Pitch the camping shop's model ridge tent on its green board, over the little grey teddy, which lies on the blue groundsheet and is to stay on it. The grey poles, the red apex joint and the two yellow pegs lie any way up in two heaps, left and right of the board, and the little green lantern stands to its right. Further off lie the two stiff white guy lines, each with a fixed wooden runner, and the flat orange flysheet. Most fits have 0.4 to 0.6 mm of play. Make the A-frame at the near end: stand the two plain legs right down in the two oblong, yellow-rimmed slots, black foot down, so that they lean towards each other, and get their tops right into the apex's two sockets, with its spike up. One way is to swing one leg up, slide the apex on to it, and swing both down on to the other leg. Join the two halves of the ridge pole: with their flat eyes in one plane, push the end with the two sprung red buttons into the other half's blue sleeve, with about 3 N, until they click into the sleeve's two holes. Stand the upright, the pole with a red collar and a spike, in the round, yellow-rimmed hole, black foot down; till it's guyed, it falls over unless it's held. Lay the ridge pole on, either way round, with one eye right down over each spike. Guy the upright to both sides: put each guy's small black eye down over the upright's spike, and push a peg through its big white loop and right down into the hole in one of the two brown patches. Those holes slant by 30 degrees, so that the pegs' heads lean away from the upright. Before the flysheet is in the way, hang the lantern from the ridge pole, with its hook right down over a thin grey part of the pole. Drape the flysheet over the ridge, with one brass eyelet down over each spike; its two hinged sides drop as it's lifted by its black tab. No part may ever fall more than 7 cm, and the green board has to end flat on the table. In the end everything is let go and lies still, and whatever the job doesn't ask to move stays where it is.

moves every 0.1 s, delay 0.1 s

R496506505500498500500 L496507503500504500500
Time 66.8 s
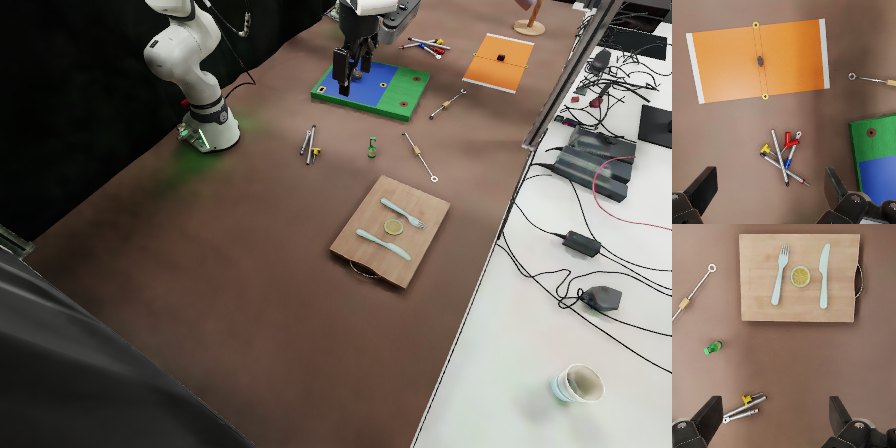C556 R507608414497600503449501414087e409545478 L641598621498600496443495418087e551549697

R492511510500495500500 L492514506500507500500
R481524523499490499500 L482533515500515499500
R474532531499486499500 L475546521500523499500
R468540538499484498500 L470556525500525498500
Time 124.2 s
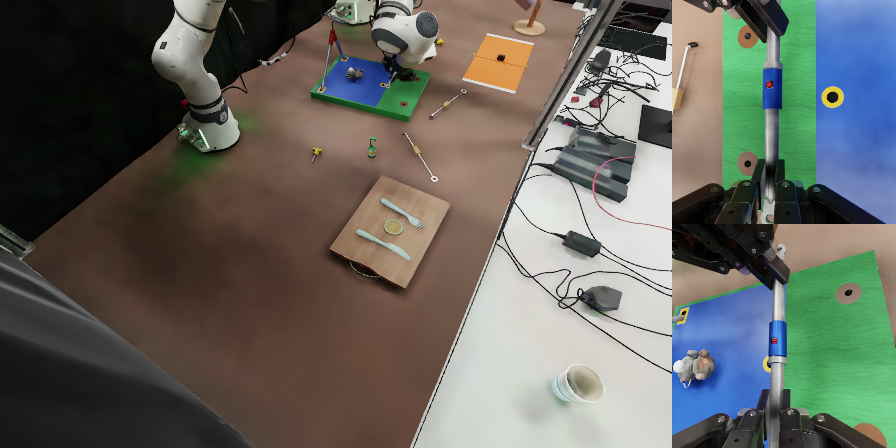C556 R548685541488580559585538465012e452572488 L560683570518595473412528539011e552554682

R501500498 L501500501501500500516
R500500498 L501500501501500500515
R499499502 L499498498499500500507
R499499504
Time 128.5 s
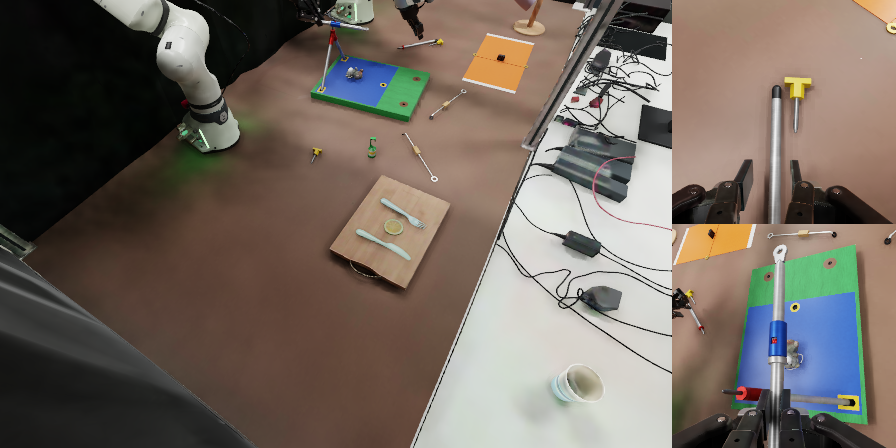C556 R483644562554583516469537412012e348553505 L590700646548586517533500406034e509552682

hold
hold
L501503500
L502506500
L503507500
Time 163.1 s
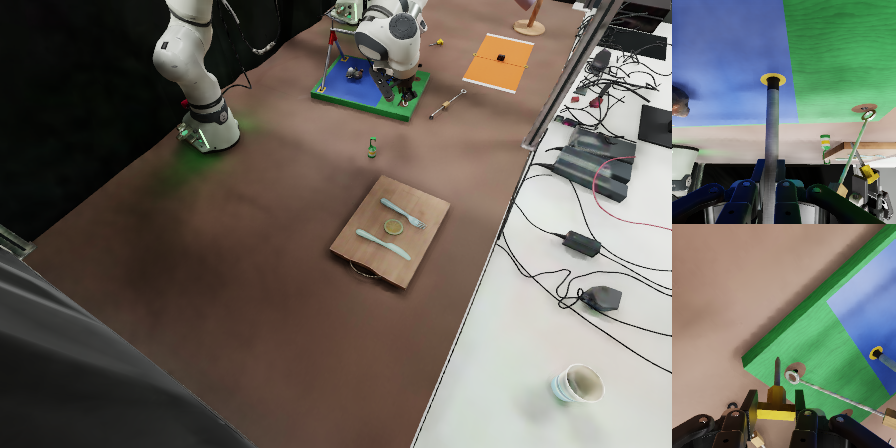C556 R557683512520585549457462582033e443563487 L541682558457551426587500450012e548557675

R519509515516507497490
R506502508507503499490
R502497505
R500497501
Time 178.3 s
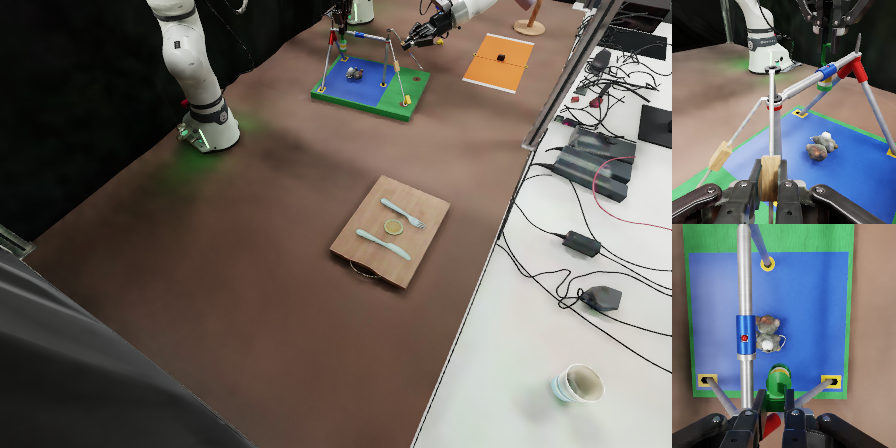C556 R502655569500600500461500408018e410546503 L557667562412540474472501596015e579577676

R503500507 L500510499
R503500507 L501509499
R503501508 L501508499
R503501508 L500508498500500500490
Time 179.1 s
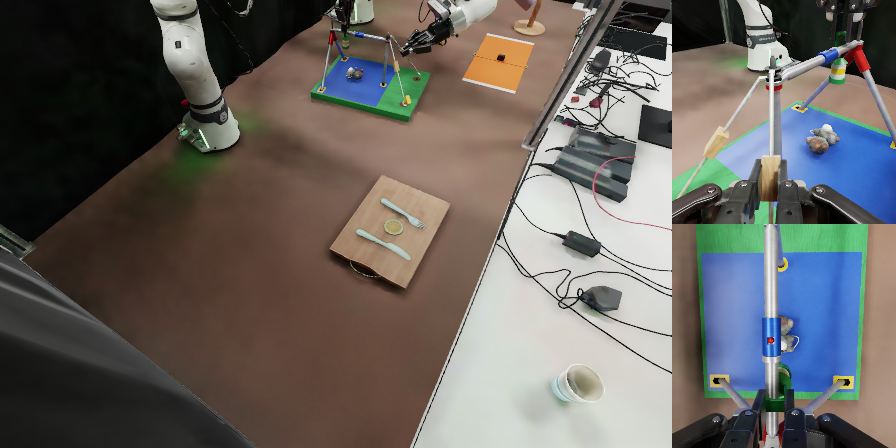C556 R504655574500600500461500408018e415547505 L556673562411538474473502596015e581581674

R501500503 L501502498
R501503502
R500506502
R501509501
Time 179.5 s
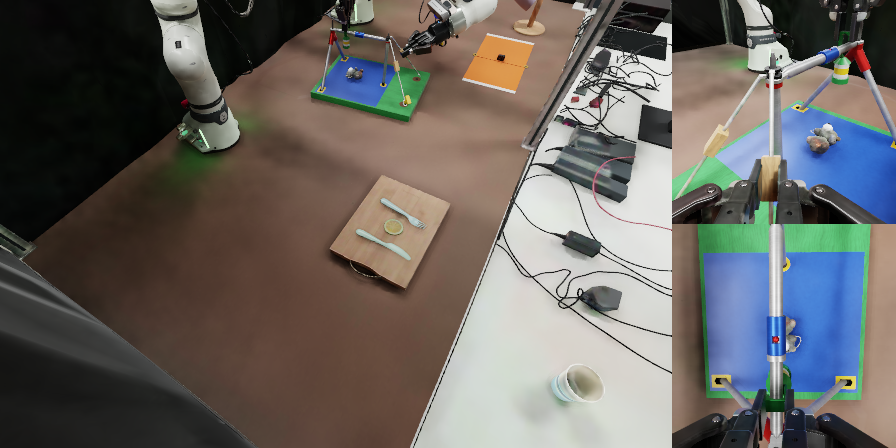C556 R504656575500600500461500408018e415548505 L556674562411538474473501596015e581581674

R501507501
R500504500
hold
hold
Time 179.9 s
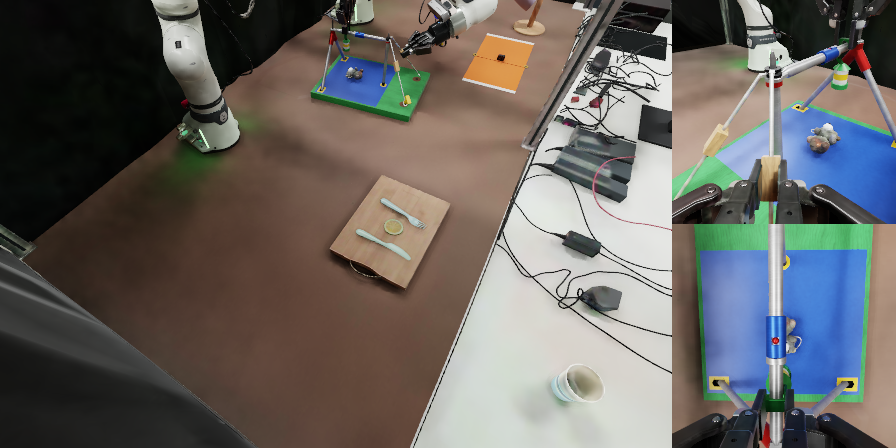C556 R505658575500600500461500408018e416548506 L556674562411538474473501596015e581582674

hold
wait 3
R500500500500500501516 L500500500500500500516
R500500500500500501516 L500500500500500500516
R500500501500500501516 L500500500500500500516
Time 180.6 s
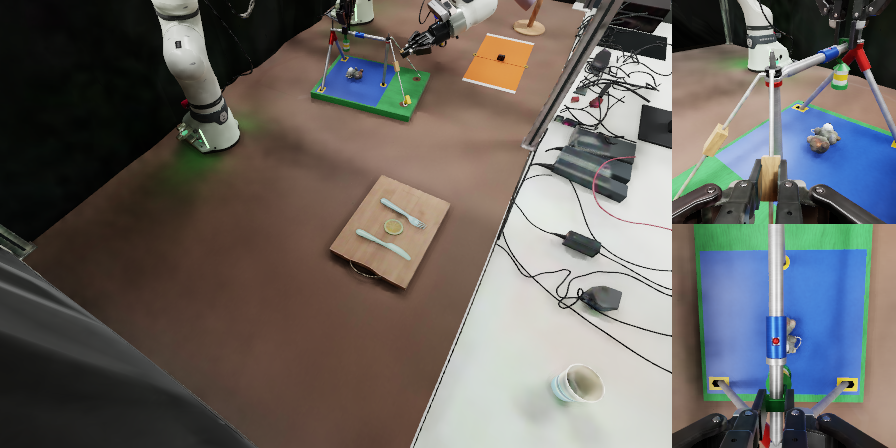C556 R505658575500600500460500408021e417548506 L556674562411538474473501596015e581582674

R500500501500500500508 L500500500500500500514
L500500501500500500505
hold
hold
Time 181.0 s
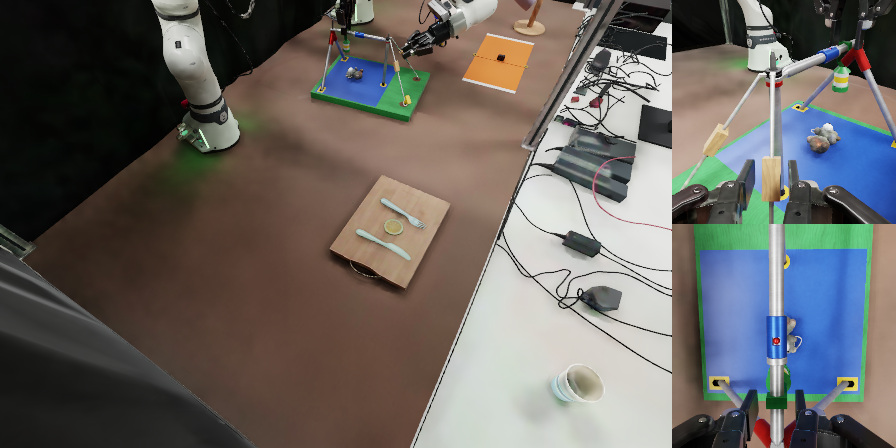C556 R505658575499600500460500408033e416548506 L557674562411538474473501596031e582582674

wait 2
R500496500 L504498501
R500492500 L507496502
R499480499501497500500 L517493506
R497471498502495499500 L523492510
R487468491504485496540 L534493522501500498523
R477472485506476492540 L540495531502500496523
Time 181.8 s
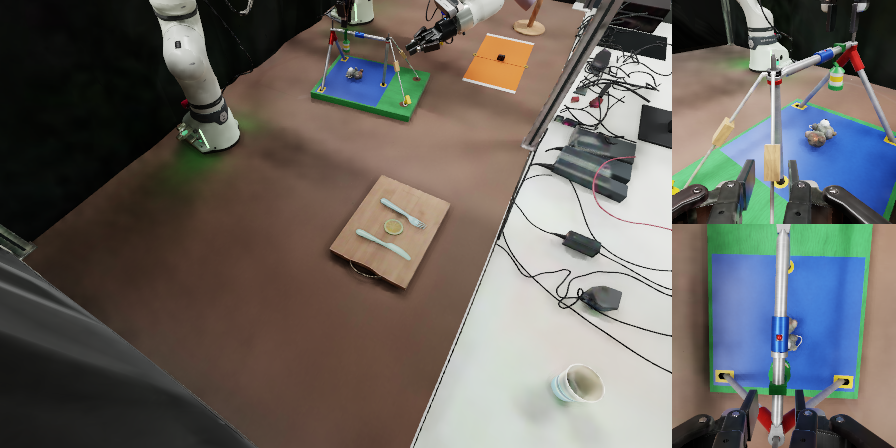C556 R504649574501600502468502405034e410546504 L564672565411538474473501596032e583581676

R463485475508469488540 L541500541502500495520
R457493469508464485540 L538504545501500496511
R453502467507463484531 L535511550501500496500
R454505469506464483521 L536513552501500495500
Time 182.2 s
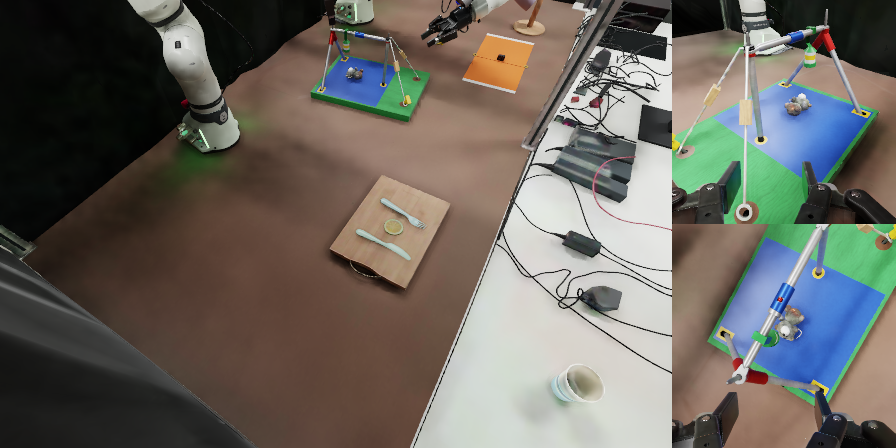C556 R490643564515598514517512402071e383543494 L582672582414544475472501596054e584577684

R456509470504464481512 L535513553502500495500
R457510470504464478500 L532514552502500496500
R470507480503474483500 L531518554501501496500
R483504489502484490500e475517473 L533519556501500495500
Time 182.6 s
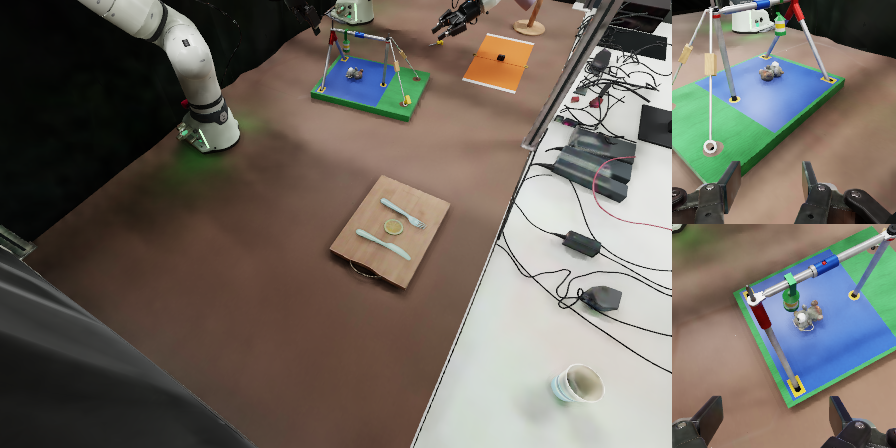C556 R472646552530590531566504425087e358549476 L597679605417550476472500596054e586574692

R498499498500493496500e494504498 L531518555502500495500
R502499500 L527517551502500495500
L524521549502500495500
L525525550501500495500
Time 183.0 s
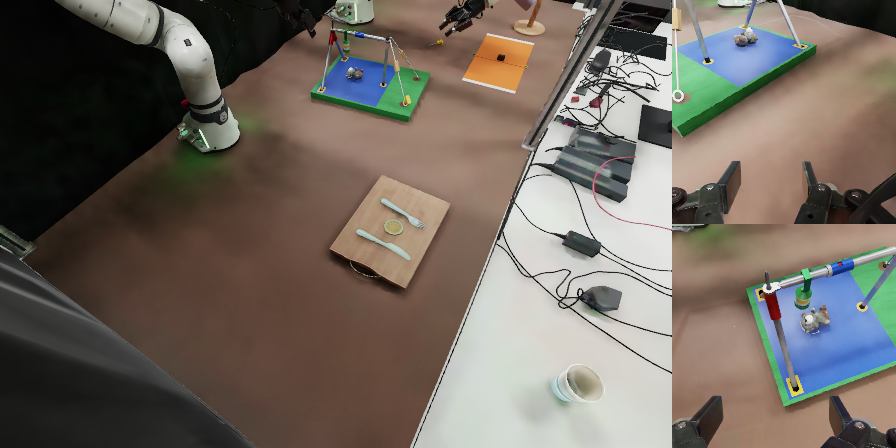C556 R470646550532588535573500432087e352553470 L609685625420556476472500596054e587574698

L520527546501500495500
L516528539502500495500
L507524524502500495500e505504513
L503518515501500497500e504503513
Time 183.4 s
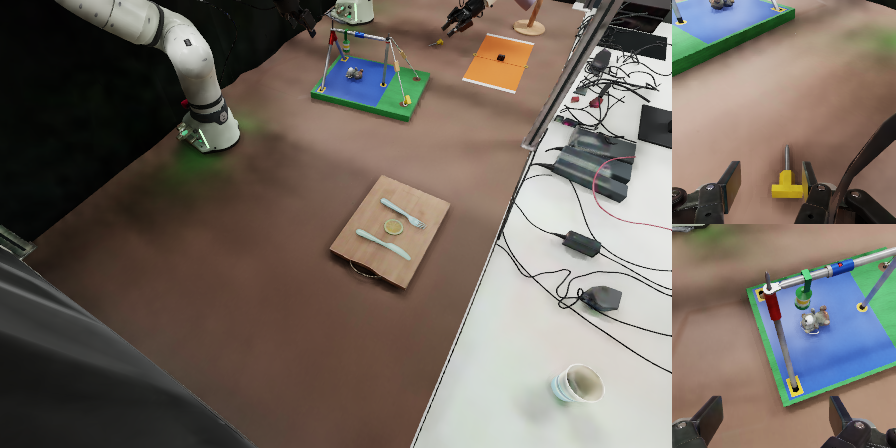C556 R470646550532588535573500432087e352553470 L618698646425562478471500596054e590575704

L501508506
L501503501
L500500497
hold
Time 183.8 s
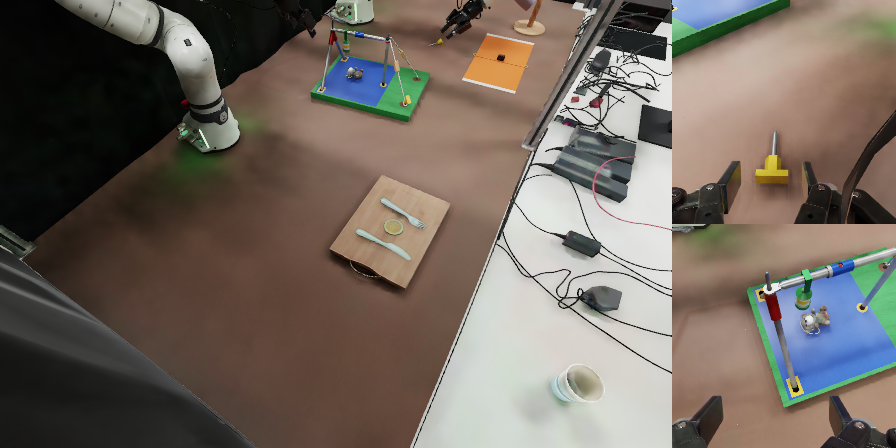C556 R470646550532588535573500432087e352553470 L618701648426564478471500596054e591576707

hold
hold
hold
hold
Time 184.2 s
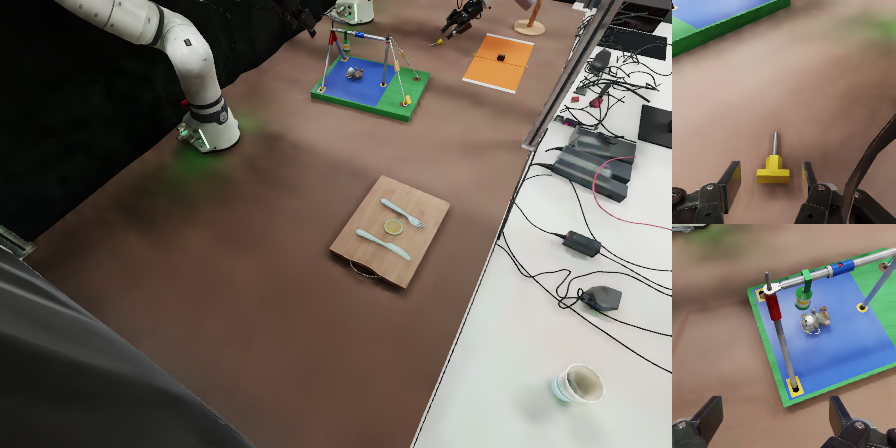C556 R470646550532588535573500432087e352553470 L618701649426564478471500596054e591576707

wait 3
L498502499
L496504499
L495506498
L496506497500501499500
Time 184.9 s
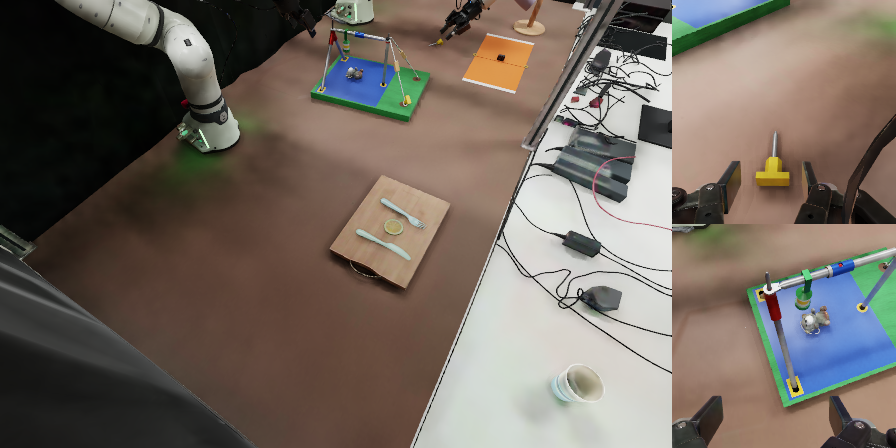C556 R470646550532588535573500432087e352553470 L617702648426564478471499596054e591576707

L496505497
L495505498e504504508
L495506499e505505510
L497506499
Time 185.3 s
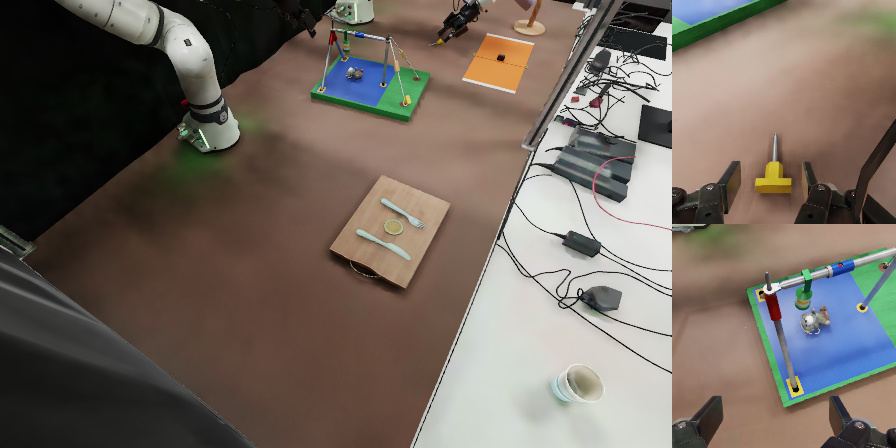C556 R470646550532588535573500432087e352553470 L615704647427565479472500596054e591576707

L498505499
L499505497
L500506499
L501509500
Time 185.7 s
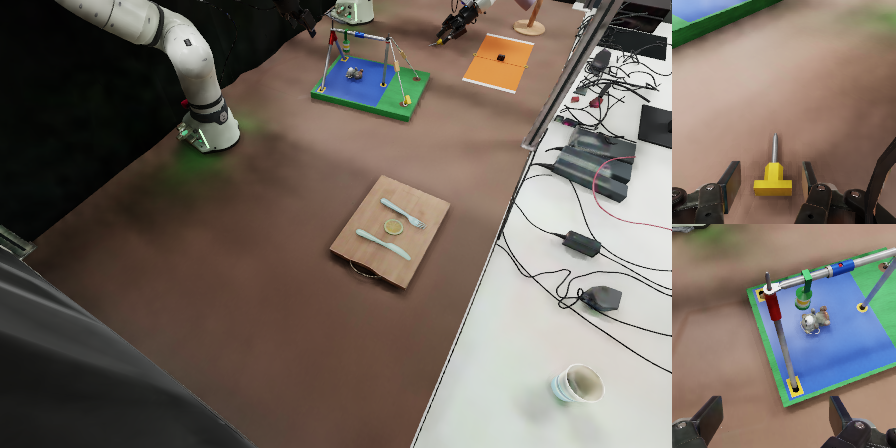C556 R470646550532588535573500432087e352553470 L614706647427565479472500596054e592577709

L501509500e507510508
L501507499e507509509
L501503499499500501460
L501501500499500501460
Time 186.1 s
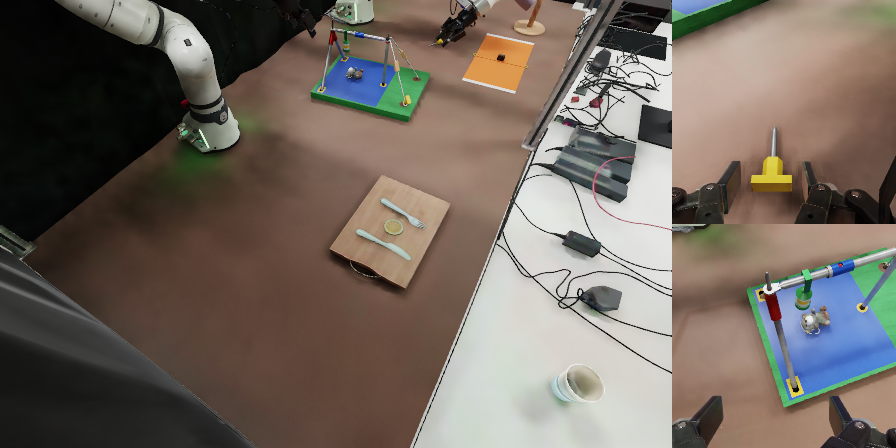C556 R470646550532588535573500432087e352553470 L614709647427565479472500596052e593579711

L500500498500500500460
L500500499500500500460
L500500499500500500468
L500500500500500500468
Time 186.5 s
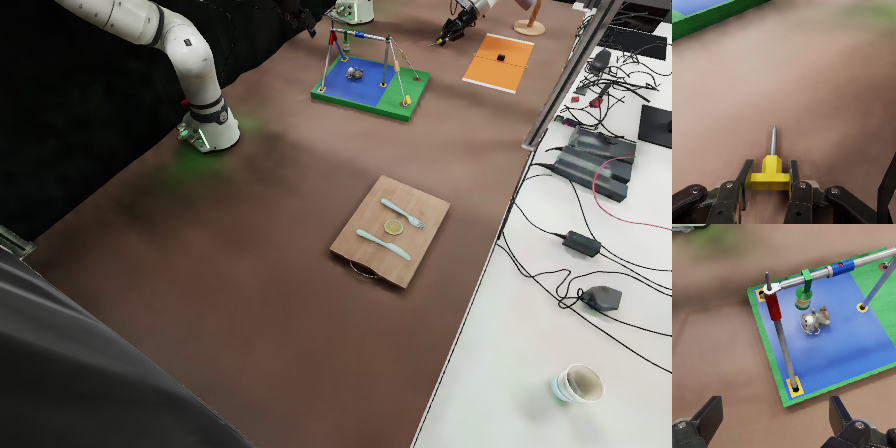C556 R470646550532588535573500432087e352553470 L614709647426564478472500596032e594580711

L500500500500500500468
L500497500
L500493500
L500482500
L500474501
L498466495498500496490
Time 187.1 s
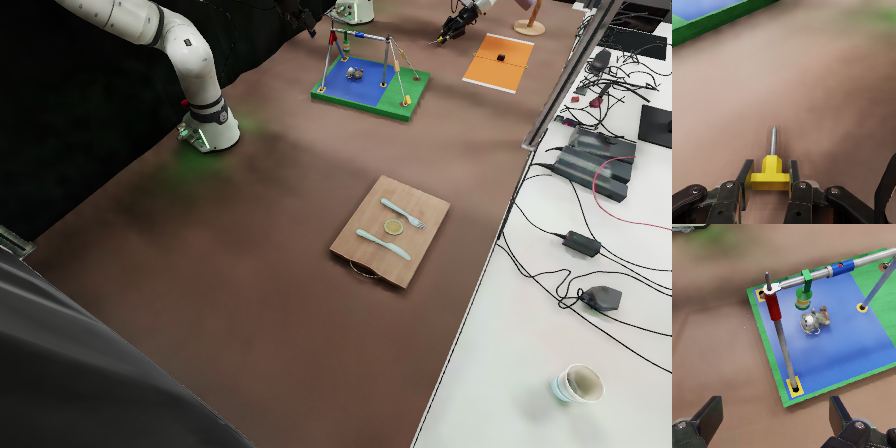C556 R470646550532588535573500432087e352553470 L615705647427564479472500596032e592577711

L495464488497501493490
L488463471496503486490e465462499
L485465458495504482490e459461494
L481474447495504480490
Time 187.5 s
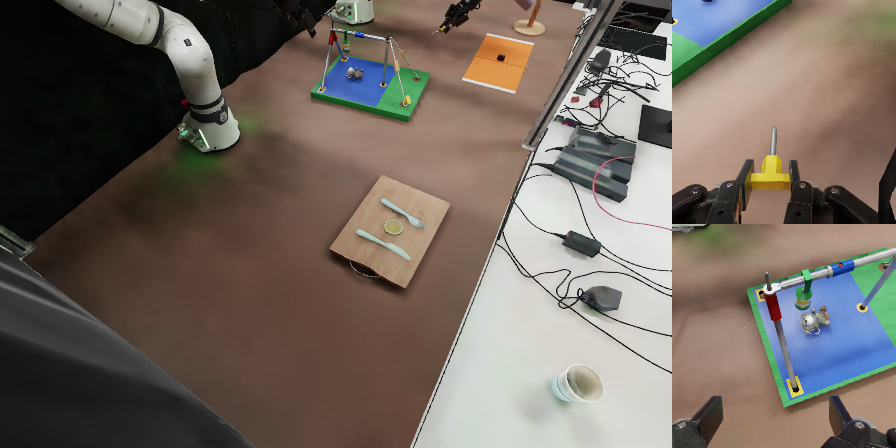C556 R470646550532588535573500432087e352553470 L613690639436574478477509597032e581565710

L479481444495504481490
L480488440495504481490
L480490441495504482490
L479493440496505481490
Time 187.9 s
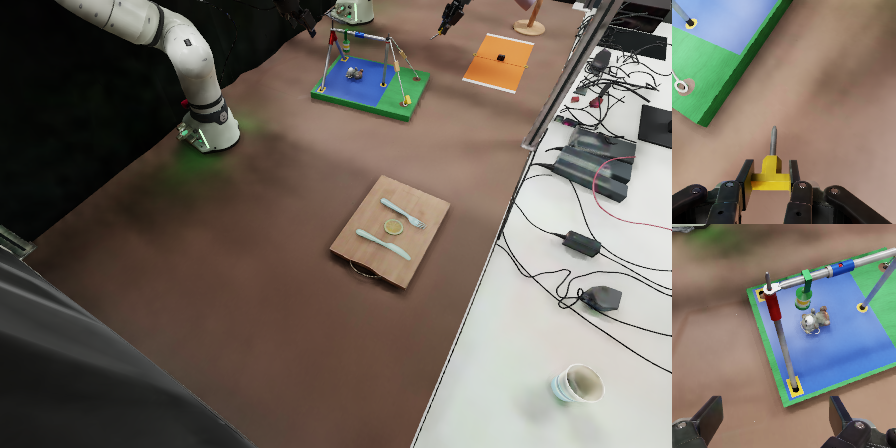C556 R470646550532588535573500432087e352553470 L606682617455586476487520597032e567555704

L478495437497505480490
L478499438498505479490
L479502441498506480490
L482510449499506480490
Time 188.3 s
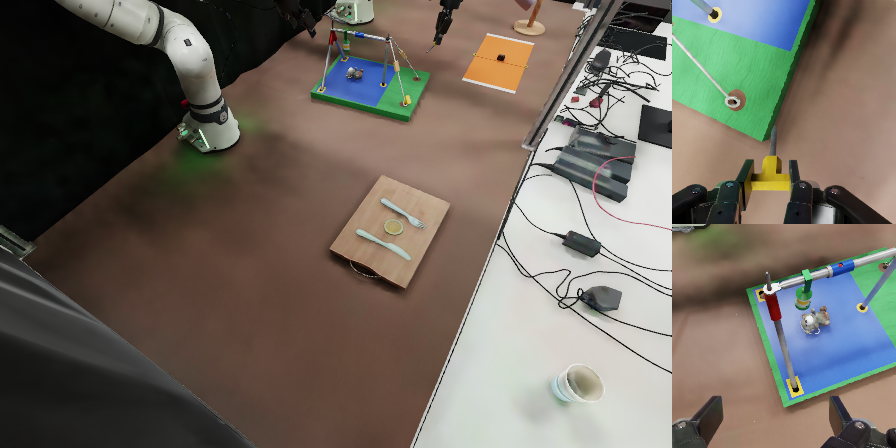C556 R470646550532588535573500432087e352553470 L594679588483595474505528596032e559553693

L482515452499505481490
L487514468500503485490
L494510482500502490490
L504504496500501495490
